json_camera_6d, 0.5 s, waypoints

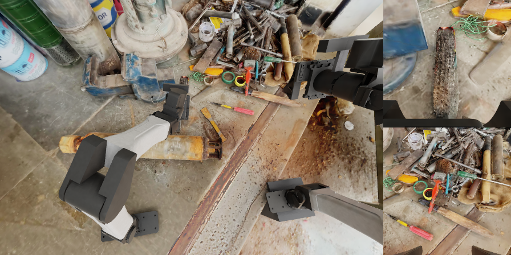R 339 -124 505, -10 -46 88, 99 -14 3, 74. L -55 -74 716, 9 -43 90, 99 11 -5, 44. Camera 663, 0 -35 -94
{"right": {"position": [0.339, -0.124, 0.505], "rotation": [-0.113, -0.876, -0.469, 0.989, -0.145, 0.032], "gripper": 0.074}, "left": {"position": [-0.055, -0.074, 0.716], "rotation": [0.074, -0.894, -0.441, 0.993, 0.105, -0.047], "gripper": 0.044}}

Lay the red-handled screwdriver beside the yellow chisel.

{"right": {"position": [0.324, -0.121, 0.529], "rotation": [-0.281, -0.860, -0.425, 0.944, -0.327, 0.037], "gripper": 0.046}, "left": {"position": [-0.064, -0.084, 0.662], "rotation": [0.037, -0.851, -0.524, 0.994, 0.086, -0.070], "gripper": 0.044}}
